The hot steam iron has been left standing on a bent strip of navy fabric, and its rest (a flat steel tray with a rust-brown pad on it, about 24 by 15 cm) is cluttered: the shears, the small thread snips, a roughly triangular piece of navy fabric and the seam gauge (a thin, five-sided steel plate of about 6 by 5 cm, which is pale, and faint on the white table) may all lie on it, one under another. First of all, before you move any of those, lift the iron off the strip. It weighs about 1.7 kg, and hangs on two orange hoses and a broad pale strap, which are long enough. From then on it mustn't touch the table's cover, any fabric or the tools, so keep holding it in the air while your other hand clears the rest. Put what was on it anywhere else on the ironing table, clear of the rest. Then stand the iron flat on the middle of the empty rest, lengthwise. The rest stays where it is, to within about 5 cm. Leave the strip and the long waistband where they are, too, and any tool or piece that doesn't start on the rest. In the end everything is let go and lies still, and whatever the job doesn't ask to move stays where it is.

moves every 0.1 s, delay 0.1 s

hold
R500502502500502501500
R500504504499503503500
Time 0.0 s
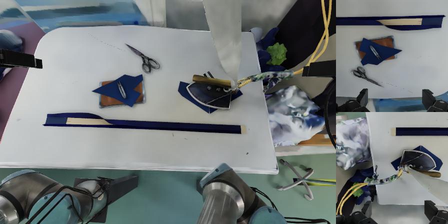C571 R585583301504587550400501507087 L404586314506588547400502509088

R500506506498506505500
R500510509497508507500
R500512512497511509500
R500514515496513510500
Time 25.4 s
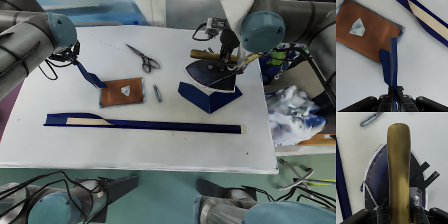C571 R547634345500600500525500597034 L392644361500600500415500447009

L482486513500507500492
L490493507500504500492
L495497503
L497499502
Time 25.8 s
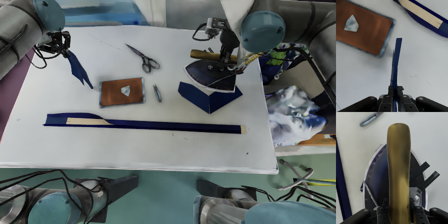C571 R547634345500600500525500597034 L386640365500600500411500454009

hold
hold
hold
hold
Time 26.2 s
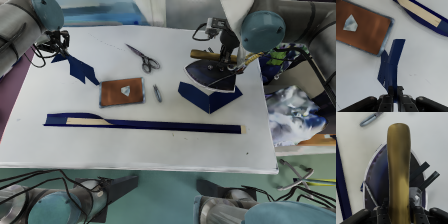C571 R547634345500600500525500597034 L386640365500600500411500455009

hold
hold
hold
hold
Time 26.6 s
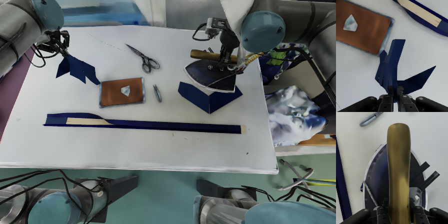C571 R547634345500600500525500597034 L386640365500600500411500455009

hold
hold
hold
hold
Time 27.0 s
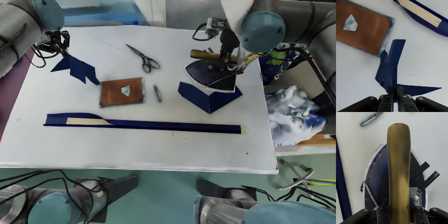C571 R547634345500600500525500597034 L386640365500600500411500455009

hold
L490509501
L464534501
L428569498
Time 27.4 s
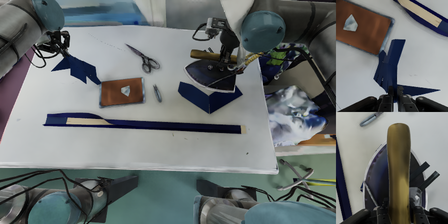C571 R547634345500600500525500597034 L385640365500600500411500455009

L393603488
L407590487
L395601474
L423574477
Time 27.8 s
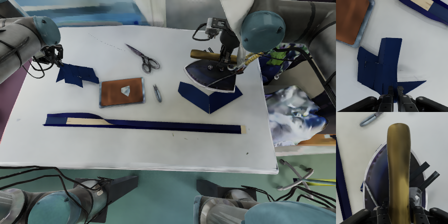C571 R547634345500600500525500597034 L366659364500600500411500455009

L421577469
L434565469
L451548475
L468532482
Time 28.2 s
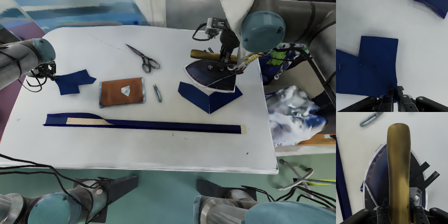C571 R547634345500600500525500597034 L347677358500600500411500455009

L482518490
L491510495
L496504498
hold
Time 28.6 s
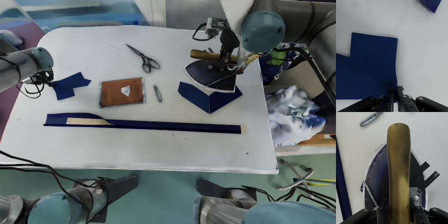C571 R547634345500600500525500597034 L340684354500600500411500455009

L502498501
L503497502
L503497502
L503497502
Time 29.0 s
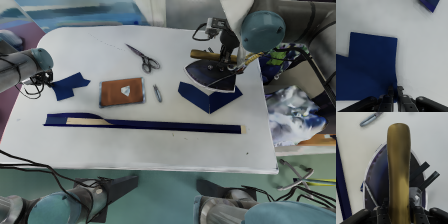C571 R547634345500600500525500597034 L340684354500600499411500455009

L503497502
L501497502
L500498501
hold
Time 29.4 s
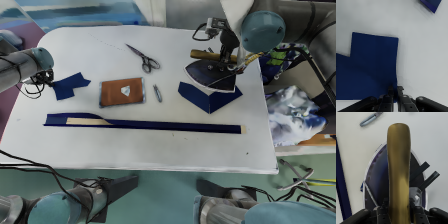C571 R547634345500600500525500597034 L341684354500600499411500455009

hold
hold
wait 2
L500500499500500500538
L500500499500500500538
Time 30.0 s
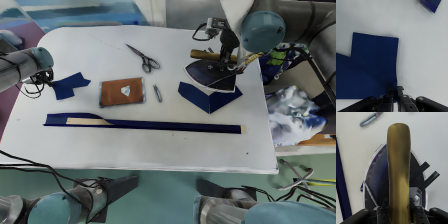C571 R547634345500600500525500597034 L341683354500600500411500455009

L500500499500500500538
L500500499500500500538
L500499500500500500526
L500499500500500500510
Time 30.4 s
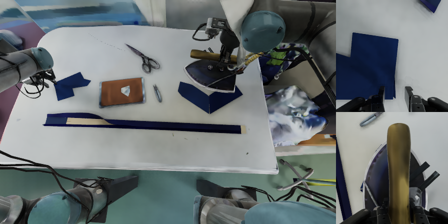C571 R547634345500600500525500597034 L341683354500600500411500455042

L500484500
L500469500
L510463499500500500510
L520461499500500500510
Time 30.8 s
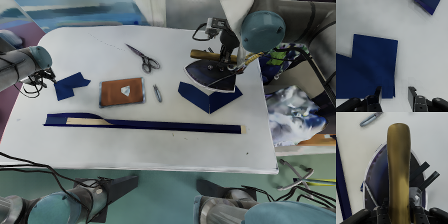C571 R547634345500600500525500597034 L341680354500600500411500455047

L530463499500500500510
L536465498500500500510
L530475498
L521483498
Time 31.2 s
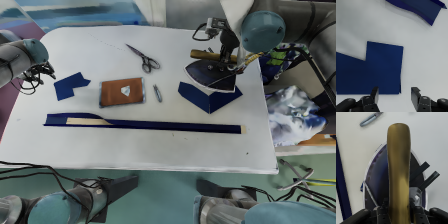C571 R547634345500600500525500597034 L346671354500600500411500455057

L513491499
L507496500
L504498500
L502499500
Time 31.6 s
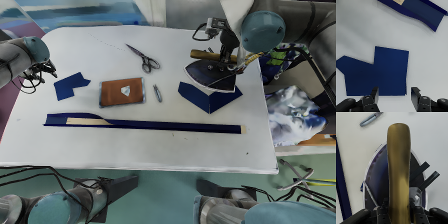C571 R547634345500600500525500597034 L350668353500600500411500455057

hold
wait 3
L510502503
L538507508500503500500
L579513514500507500500
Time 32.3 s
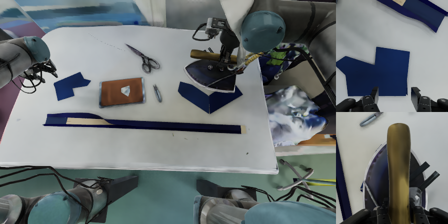C571 R547634345500600500525500597034 L351668353500600500411500455057

L624520515500512500500
L610517512500510500500
L637521505501513500500
L603516500501510500500
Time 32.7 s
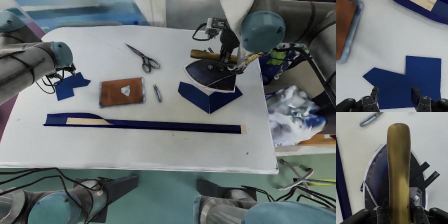C571 R547634345500600500525500597034 L374672357500600499408500462057

L627519490501512500500
L642522478500514500500
L617518479500512500500
L621519470500513500500
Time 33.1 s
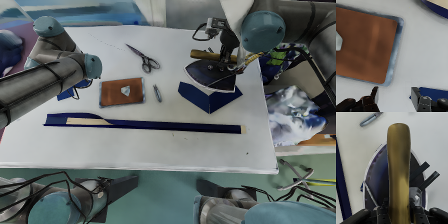C571 R547634345500600500525500597034 L404676356500600500404500471057

L609517466500512500500
L590514468500510500500
L564510476500507500500
L538506484500504500500
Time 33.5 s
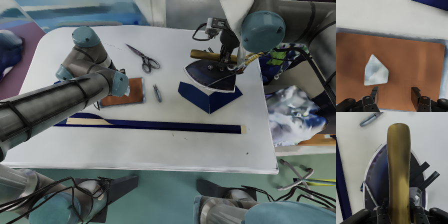C571 R547634345500600500525500597034 L431680349500600500402500481057

L520503491
L509501496
L504501498
L502500500
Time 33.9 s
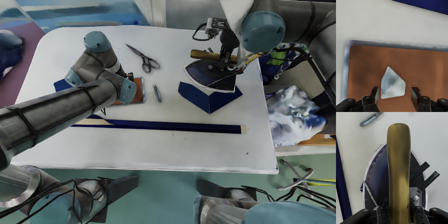C571 R547634345500600500525500597034 L438682346500600500401500483057

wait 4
L500501500
L500502500
L500503500
L499504500
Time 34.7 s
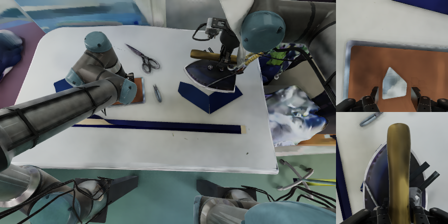C571 R547634345500600500525500597034 L438682346500600500401500484057

L499505499
L499506498
L499506498
L499506498
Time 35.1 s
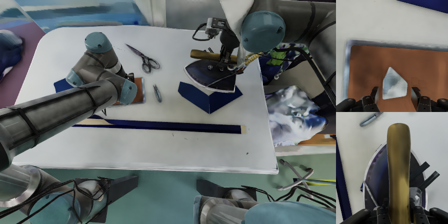C571 R547634345500600500525500597034 L439682346500600500401500484057

L499506499
L500506499
L500506499
L500506499
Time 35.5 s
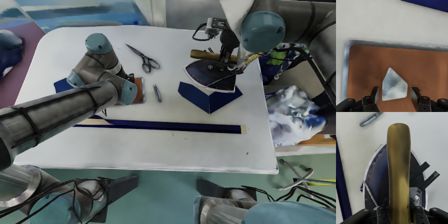C571 R547634345500600500525500597034 L438683346500600500401500484057

L499505498
L499505498
L499505498
L500506498
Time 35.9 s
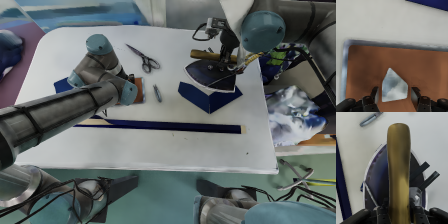C571 R547634345500600500525500597034 L438684345500600500401500484057

L500506499
L500506499
L500505499
L500505498
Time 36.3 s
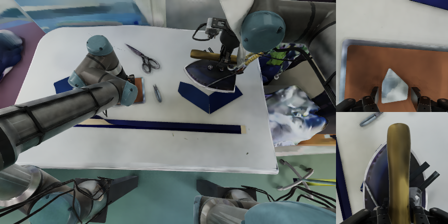C571 R547634345500600500525500597034 L438685345500600500401500483057

L500505498
L500504498
L500504499
L500504499
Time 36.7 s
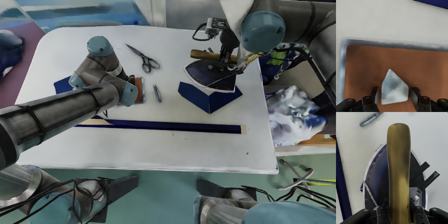C571 R547634345500600500525500597034 L438686345500600500401500483057

L499504499
L499504499
L499505499
L499505499
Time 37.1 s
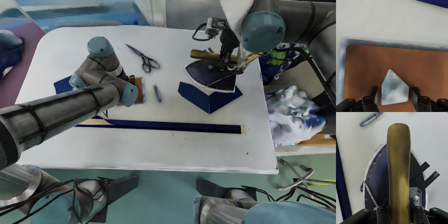C571 R547634345500600500525500597034 L438687345500600500401500483057

L500505499
L500500500
hold
L500499499
L500498499
hold
L500499499500500500460
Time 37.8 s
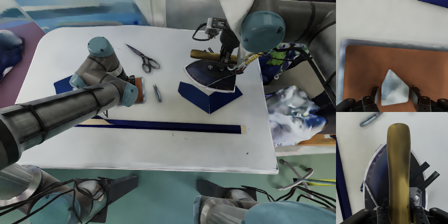C571 R547634345500600500525500597034 L438687345500600500401500483057

L500499500500500500460
L500499500500500500460
hold
L500500500500500500460
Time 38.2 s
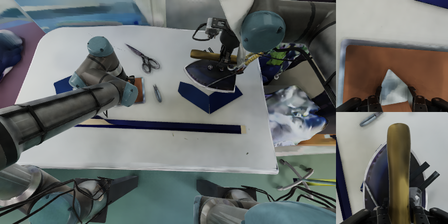C571 R547634345500600500525500597034 L438686345500600500401500483045

L500500500500500500460
L500500500500500500460
hold
L500491500
L500482500
L492471517
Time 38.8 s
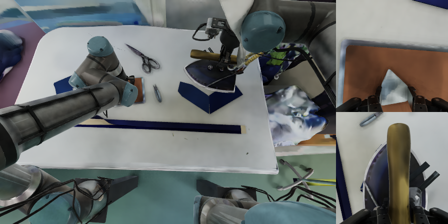C571 R547634345500600500525500597034 L438686345500600500401500483045

L485462534
L477457550
L472454560
L469453566
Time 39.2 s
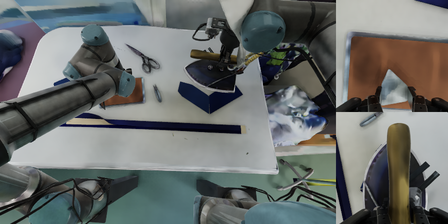C571 R547634345500600500525500597034 L436677352500600500401500483045

L468453568
L475465552
L482476535
L489487520
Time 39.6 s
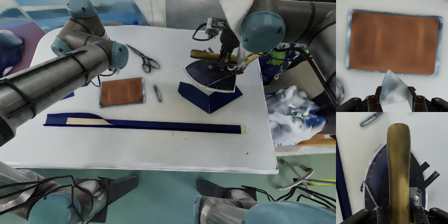C571 R547634345500600500525500597034 L429667367500600500401500483045

L494494510
L497498504
L498500502
L499501501
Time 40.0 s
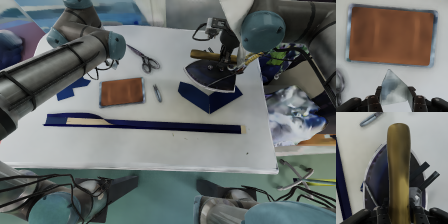C571 R547634345500600500525500597034 L427664371500600500401500483045

hold
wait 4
L498502504
L495504510
L494505513
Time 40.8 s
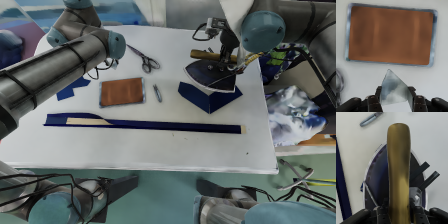C571 R547634345500600500525500597034 L427664371500600500401500483045

L493508515
L494513514
L495517512
L495519511
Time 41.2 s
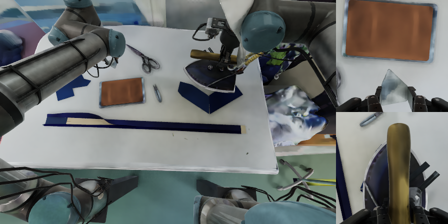C571 R547634345500600500525500597034 L425666374500600500401500483045

L495521511
L495521510
L496522510
L496522510
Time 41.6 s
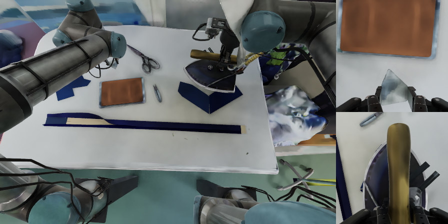C571 R547634345500600500525500597034 L424671376500600500401500483045

L496522510
L496522510
L495522510
L495522510
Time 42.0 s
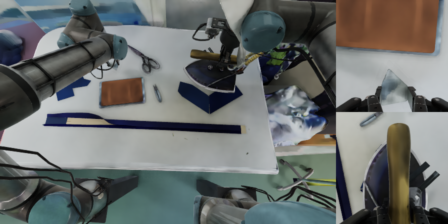C571 R547634345500600500525500597034 L423677379500600500401500483045

L495522510
L496522510
L496522509
L497522508
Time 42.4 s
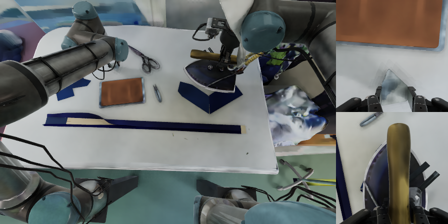C571 R547634345500600500525500597034 L422682381500600500401500483045

L498517506
L499513504
L499510502
L500506502
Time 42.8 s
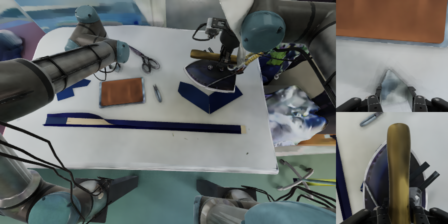C571 R547634345500600500525500597034 L422687382500600500401500483045

L500504501
L500502500500501500516
L499501500500501500516
L499500500500501500516
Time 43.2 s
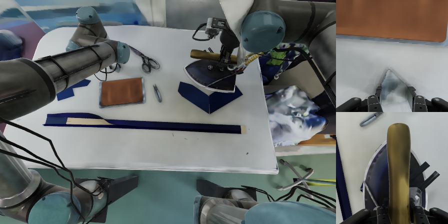C571 R547634345500600500525500597034 L422688383500600500401500484045

L499500500500500500516
L499485500500500500540
L500470500500500500527
L487458486500500500528
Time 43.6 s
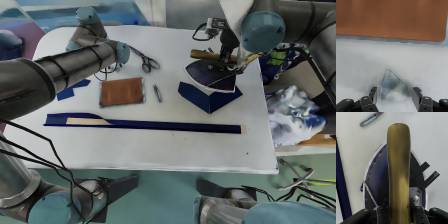C571 R547634345500600500525500597034 L421688382500600500401500484061

L474449473501500500527
L461446459500500500514
L452447449
L448447444
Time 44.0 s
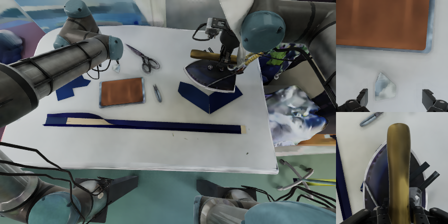C571 R547634345500600500525500597034 L416677377500600500401500484088

L459460456
L459460455
L457459454
L453455449
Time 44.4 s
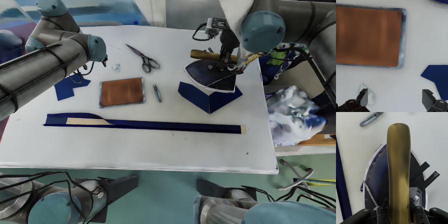C571 R547634345500600500525500597034 L405666366500600499401500484088

L449452445
L460462457
L459461455
L457460454
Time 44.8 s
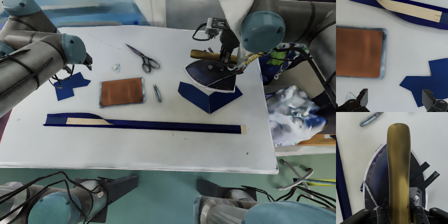C571 R547634345500600500525500597034 L394656354500600499401500484088

L453455449
L449452445
L460462456
L459461455
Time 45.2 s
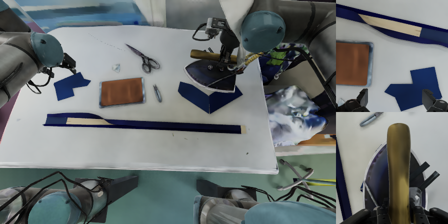C571 R547634345500600500525500597034 L383646342500600499401500484088

L457460453
L453456449
L449452444
L460462456
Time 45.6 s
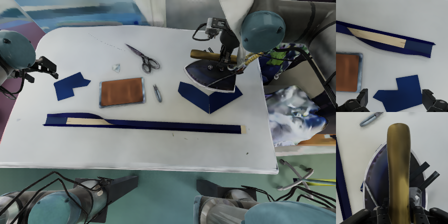C571 R547634345500600500525500597034 L373636331500600499401500484088

L459460455
L458459454
L453454450
L449451446
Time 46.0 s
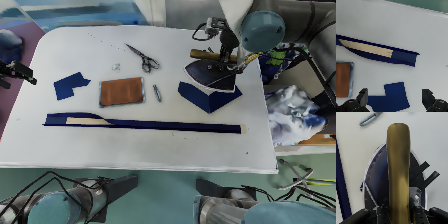C571 R547634345500600500525500597034 L362627320500600499401500484088

L460461457
L459460456
L471471468
L480479478
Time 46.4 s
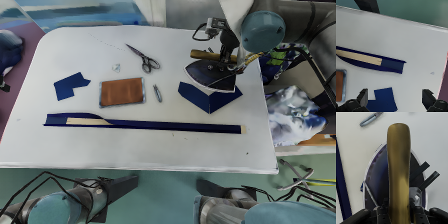C571 R547634345500600500525500597034 L352617309500600499401500484088

L488487487
L494492493
L497496497
hold
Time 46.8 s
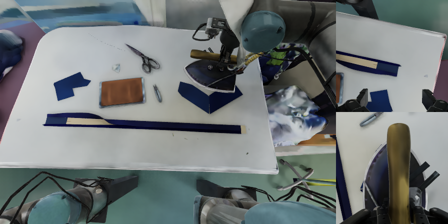C571 R547634345500600500525500597034 L348613304500600499401500484088

L501501502
L502502503
L502502503
L502502503
L502502502
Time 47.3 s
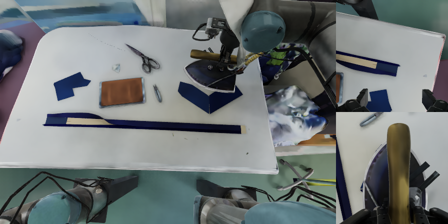C571 R547634345500600500525500597034 L347612304500600500401500484088

L501502501
L501502500
hold
hold
